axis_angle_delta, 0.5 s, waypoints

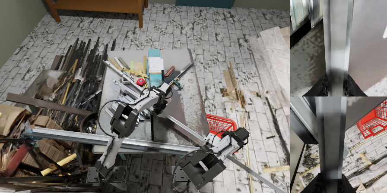R 112 -393 100, 11 -13 -98, 76 -63 17, 20. L 373 -76 92, 12 -13 -98, 76 -62 18, 20. Camera -145 0 1046, 55 2 -83, 0 -100 -2

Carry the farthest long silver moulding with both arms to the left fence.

right position: -2.8 -2.0 -0.8; rotation: 0.17 0.02 -0.99 3.0; gripper: 0.0
left position: -1.0 -3.6 -1.2; rotation: 0.13 0.20 -0.97 3.1; gripper: 0.0
